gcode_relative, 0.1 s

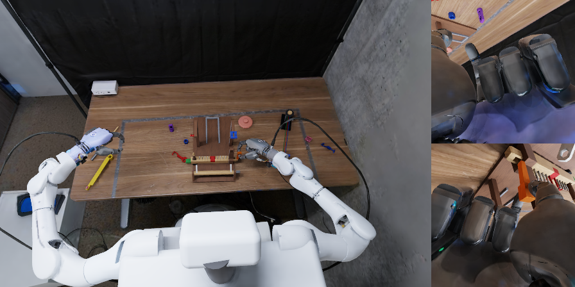R 480 -129 117, -4 52 -86, -100 1 5, 11, tips -56 -156 233, -54 -174 233, -27 -148 136, -6 -149 133, 15 -156 127. L 465 400 272, 18 -38 -91, 96 -14 25, 21, tips -53 156 228, -51 185 228, -23 156 128, -5 159 123, 14 165 116. Camera -113 17 1304, 48 -2 -87, -4 -100 0

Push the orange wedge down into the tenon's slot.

T1 G91 G1 X1.0 Y2.4 Z-1.4 A-0.4 B-0.5 C0.2 S0.0
T2 G91 G1 X0.0 Y0.0 Z0.0 A0.0 B0.0 C0.0 S24.3
